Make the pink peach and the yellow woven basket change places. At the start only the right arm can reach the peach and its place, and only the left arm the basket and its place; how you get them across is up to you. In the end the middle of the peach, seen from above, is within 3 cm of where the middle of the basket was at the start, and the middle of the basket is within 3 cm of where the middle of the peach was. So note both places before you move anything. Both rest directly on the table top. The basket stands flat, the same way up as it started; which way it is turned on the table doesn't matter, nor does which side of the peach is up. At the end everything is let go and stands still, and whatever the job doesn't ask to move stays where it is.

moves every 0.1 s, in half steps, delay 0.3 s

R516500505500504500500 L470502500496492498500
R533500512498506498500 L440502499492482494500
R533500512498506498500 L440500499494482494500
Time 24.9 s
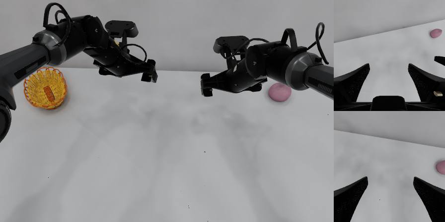C553 R534628359481586547597510521100 L478622368535585540590481461100

R541500516498508498500 L434492499493478490490
R547498520498510498500 L430486500491476486490
R549498521498510496500 L434486499491476486494
R557498523498510496500 L426490500489472485492
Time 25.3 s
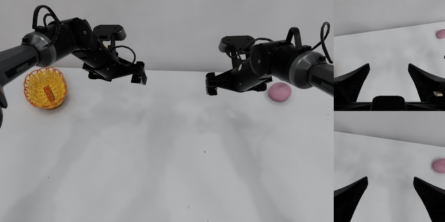C553 R538629360483587546598510518100 L470625368532587538593479469098

R563500525496510496500 L424492496489470483493
R555500521498508496500 L438492495491474484500
R559502523496510496500 L436492495489472485493
R561502525496510496500 L432494496489470483493
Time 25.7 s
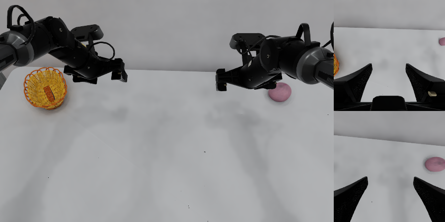C553 R546629363487588546599509512100 L458626368532587538595473483085

R551502521496508496500 L446494495491476484500
R557504521496508494500 L440496497491472482492
R563506523494508494500 L434496497489470481493
R553504519496506494500 L450494497491476482500
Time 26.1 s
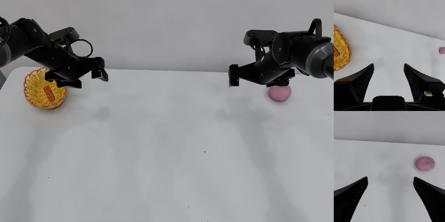C553 R555630367491589544600507505100 L446627367532587537594466499077

R559506519496508494500 L442498497489474483493
R563508523496508494500 L436506495489470481493
R553506519496506494500 L452506495489476483500
R559510519496506494500 L442512497489472481492
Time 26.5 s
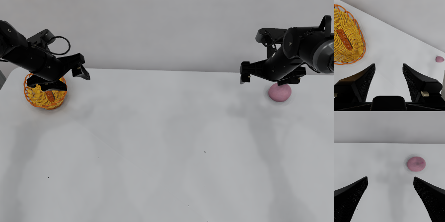C553 R564632370495591542600506499100 L435627367533587538590459515069

R563512521494506494500 L438516497489470479493
R553510517496506494500 L450512497491476482500
R551510515496506496500 L442514497491474482493
R547510516496504496500 L436518497491472480493
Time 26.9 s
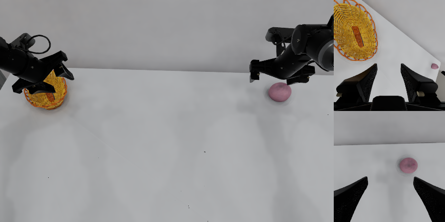C553 R572634373498592540600505494100 L424628367534586539583454530058

R539506514 L446516497491474480500
R535506510498504496500 L442516499493474482494
R528506509 L446512503495476484494
R526504509 L448510505497478484500
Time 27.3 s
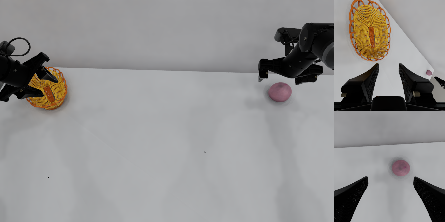C553 R580637376500593537599503490100 L414632366535585540574449544050

R522500507 L462504506499484488500
R520500505498502496500 L470500506499486490500
R516498505 L474498505500488492500
R516498505 L476498505500490492500
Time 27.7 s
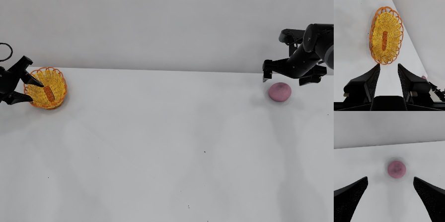C553 R584639377502593536599503489100 L404636365536584541564446555045

R516500505 L478498507502490492500
R516498503 L484498507502492492500
R516498503 L486498507502494494500
R514498503500502498500 L486498507502494494500
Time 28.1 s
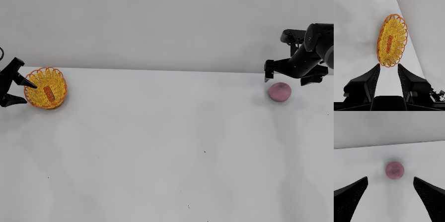C553 R586640378502593535599502488100 L399637365535583542559445559045

R516498505 L486496507502494494500
R514498503 L488496507502494494500
R512496501 L492494506502496496500
R508494502 L496492506
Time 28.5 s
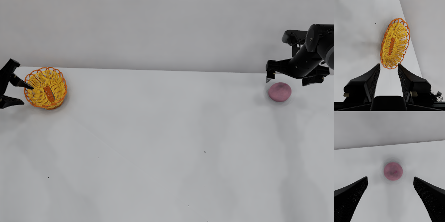C553 R587641379503594535599502487100 L397638365536583543556444561045

R506492502 L500490506
R506492502 L500490506
R506494502 L500490506
R506494502 L500492504
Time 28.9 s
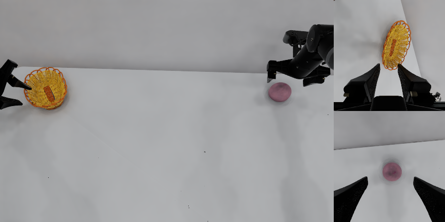C553 R588641379503594535599502487100 L395639365536583543555444562045

R504498500 L500496502
hold
hold
hold
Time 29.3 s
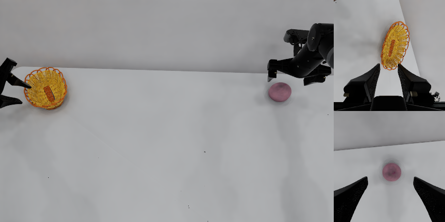C553 R588641379503594535599502486100 L395638365536582544554443562045

hold
R504522502 L500522500500498498500
R508544502 L498546500500496498500
R511564509 L502566504
R509574518 L504578508
R505566522 L509568512
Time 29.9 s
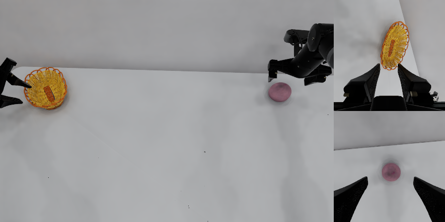C553 R589642379503594535599501487100 L396639366537581544553442562045

R503548524 L515554515500502504500
R501528524 L519540515
R501518522506500498500 L517530513500506504500
R501508518 L509516512
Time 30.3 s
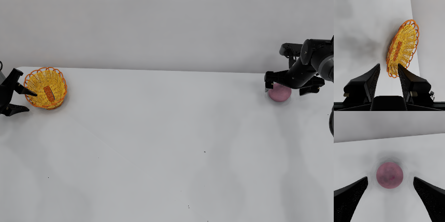C553 R590654380503594533599501487100 L396649367537581545551442564045

R499502512 L502506508
R497496510 L500502506
R497496510 L500502504
R495494510504500502460 L500502504502502504460
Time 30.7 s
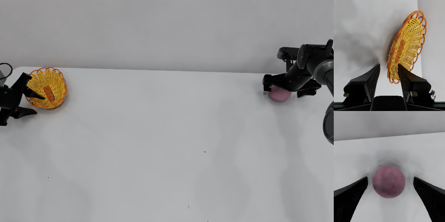C553 R591658381504594533599500487100 L399653368538582543552442563045

R495494510504500502460 L500504504502502504460
R496496508504500500460 L500502502502502502471
R496500504502502502478 L500502502500500502491
R494500502502500502488 L500502500500500502493
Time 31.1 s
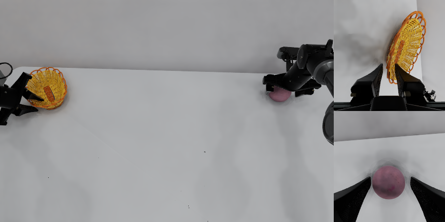C553 R591657382504594534599500487076 L399653368538582544552442563020

R496502500500500500488 L500502500500500500493
R496502498500500500488 L500502500500500500493
R498488498 L500488500
R500476498 L500472500
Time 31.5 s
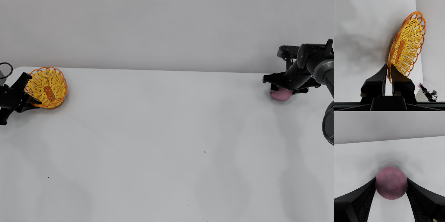C553 R591657383504594535599500487057 L398653369538582544553442562008

R500454498 L500450498
R498436496 L498428498
R500430498 L500418500
R500432498 L504420498
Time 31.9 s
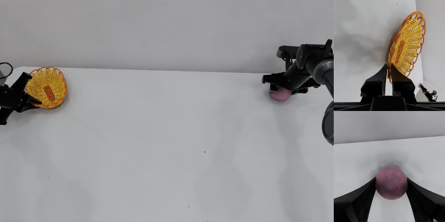C553 R591657383504594535599500487057 L398653369537582544553443562008

R500454496 L504444496
R500474494 L504466494
R500484496 L502478494
R500488496 L502482496
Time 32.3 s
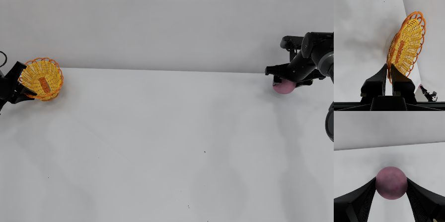C553 R591648383504593536599500487057 L398644370536582544553443562008

R500488496 L502482496
R500488498 L502482496
R500488498 L500484498
R500492500 L500488498
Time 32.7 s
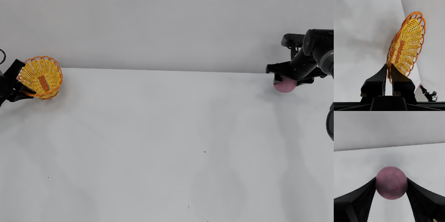C553 R590647383504593535599500487057 L398642369537582544553443562008

R502496500 L498494500
hold
hold
hold
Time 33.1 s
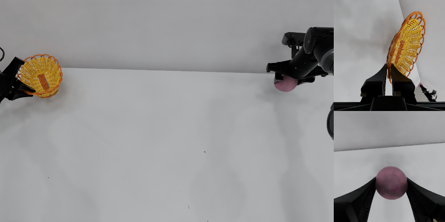C553 R590645383504594535599500487057 L399640369537582544553442562008

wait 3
R477496481500496500490 L524498497500504500493
R452492464500492500490 L548492493500510500493
R446492467502492500490 L554492491500510500493
R434492467504488500490 L568494490500514500493
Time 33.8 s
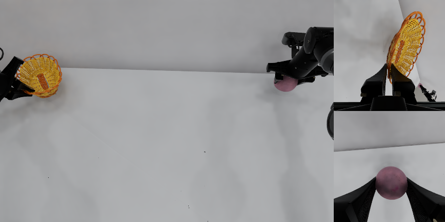C553 R590645382504594535599500487057 L398640369537582544553442562008

R430494464504486500490 L573498488500516500493
R428494456504486500490 L577498488500518500493
R446496469504490500490 L562498491500514500493
R446498469504488500490 L564498491500514500493
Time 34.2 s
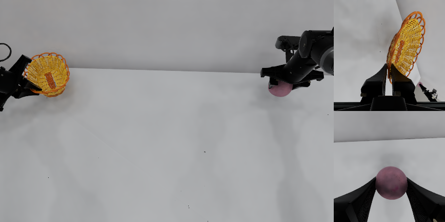C553 R582643375502594534600501492057 L406638368540582542556442559008

R440498463504486498490 L569500488500516500493
R432498456502484498490 L575500486500518500493
R446498467502488498490 L561502489500514500493
R442500467502486498490 L563502489500514500493
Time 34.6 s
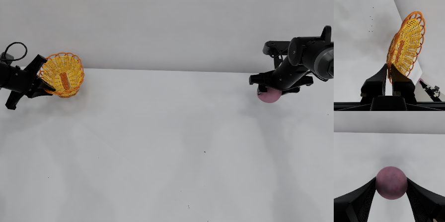C553 R572642368499594534600502498057 L416636367543582538561442554008

R440502461504484500490 L569502488500516500493
R433502453504484500490 L575502488500518500493
R446502465504486498490 L561502489500514500493
R442502465502484498490 L561504489500514502493
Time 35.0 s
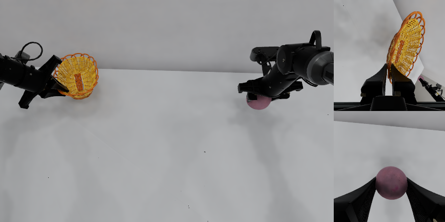C553 R562641361497594534600502506057 L426636365547582534565442549008

R438502461502482498490 L567506486500516502493
R431502454502482500490 L573506486500518502493
R444504463502484500490 L559506489500514500493
R444504463504484500490 L559508489500514500493
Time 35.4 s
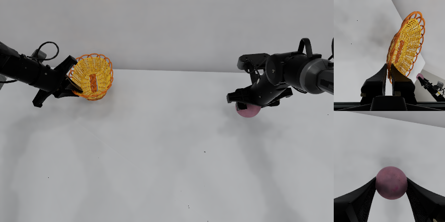C553 R553641354494594534599501514057 L437635364549581530569442543008

R440506459504482500490 L565508489500514500493
R431506454502480498490 L573508488500516500493
R444506465502482498490 L562508493500514502493
R444508463502482500490 L560512495500514502493
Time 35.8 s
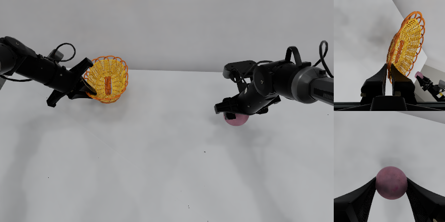C553 R544640347491594533597502523057 L447635363552581526573442537008

R440508459502480500490 L564516495500514502493
R431510452502478500490 L572522490498516500493
R442508461502482500490 L560520491498512500493
R444510461502482500490 L560522491498512500493
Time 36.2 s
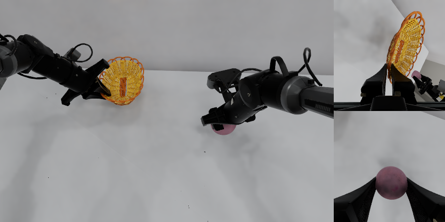C553 R534641340487594532595502532057 L457635361554581522576442529008

R440512459504480500490 L564524493500512500493
R429514452504476500490 L572528492500514500493
R444512461502480500490 L558526493500512502493
R444516461502480500490 L556530495500510502493
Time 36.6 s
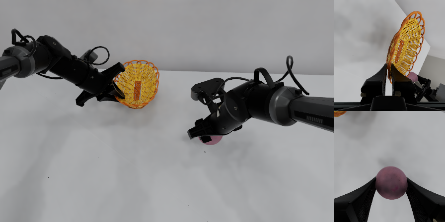C553 R524641333484594530591502542057 L467636360556581518578442523008

R440522459502478500490 L556534495500510502493
R431526452502476500490 L560540497500510500493
R446526461502480500490 L550534495500510500493
R454536462500482498490 L540538496500508500493
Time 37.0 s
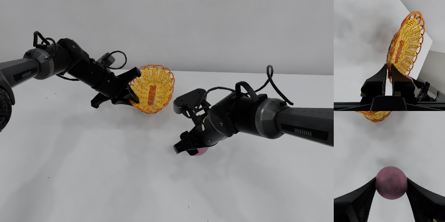C553 R515643326481594529586502551057 L477639358557581513579442517008

R458542466500484498490 L532536498
R460544468500486498490 L530536500500504500493
R466540472500488500490 L526532501
R475538479500490500490 L522530501
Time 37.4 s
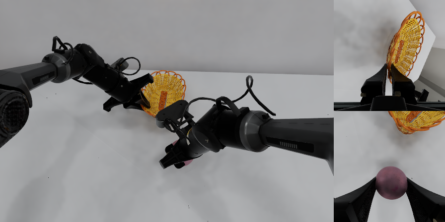C553 R506645320477593528580502560057 L484643357557582510580442514008

R483538485500492500490 L516528501
R487536487500494498490 L514526501502502500493
R489534487500494498490 L514526501
R491528488 L512522501
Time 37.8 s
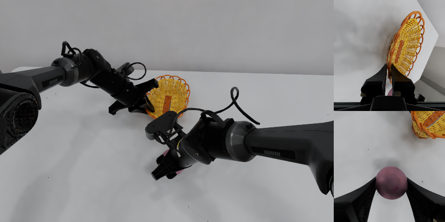C553 R501650317476593527577502564057 L486647357557582508581443513008

R493528490 L512522501
R493530490 L510522501
R495532490 L510524501
R495528490 L510520499
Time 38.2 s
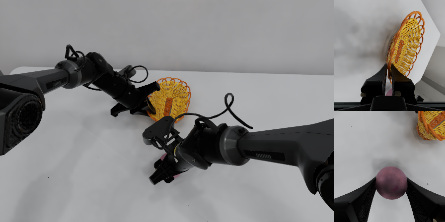C553 R500653316476593526576501565057 L487650357557582508581443512008

R498520492 L510516499
R498516492 L510512499
R498514492 L508512498
R498514492 L508512498
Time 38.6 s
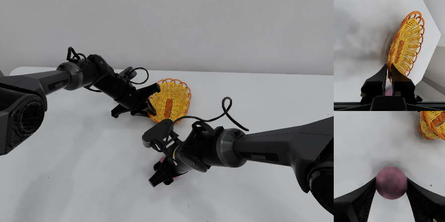C553 R500655316476593527576501565057 L487651357557582508581443511008

R498514492 L508512498
R498512492 L506512498
R500508494 L504508498
R500504498 L502506498
hold
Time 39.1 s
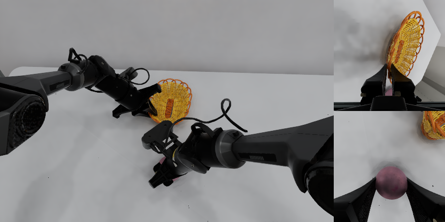C553 R499656315476593526575501566057 L488652358557582509581442511008

hold
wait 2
R500500500500500500534 L498500498500500500531
R500500500500498500534 L498500498500500500531
R500500500500500500523 L500500500500500500522
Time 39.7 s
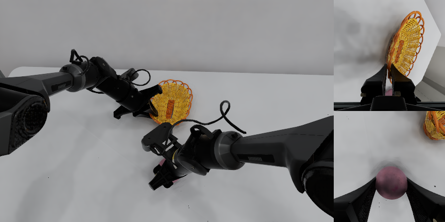C553 R499657315476594526575501566057 L489653358557582509581442511008

R500500500500500500505
hold
hold
hold
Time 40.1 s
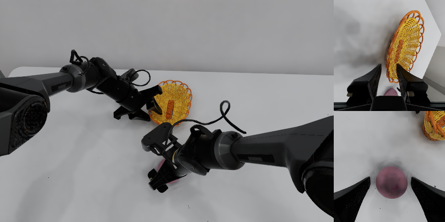C553 R499657315476594526575501567089 L489653357557582509581442511038

R510470491500500500507 L480472497500496500521
R517438483500500500507 L462446494500494500521
R548420491496510502500 L433426479502494504513
R572418500490522505500 L408418473507494510500
R579444510486528507493 L406438457507500516507
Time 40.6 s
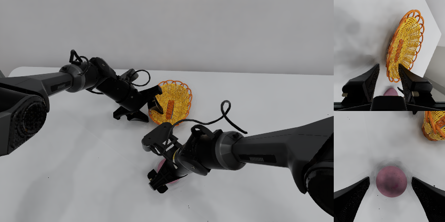C553 R500655314476593526574501567094 L488652357557582509581442511053

R575462514486530507493 L413460446509506520506
R565476513486528509500 L423474442509512522500
R561478515487528511494 L437482435511518523506
R561478519485530513494 L446484429513522525506
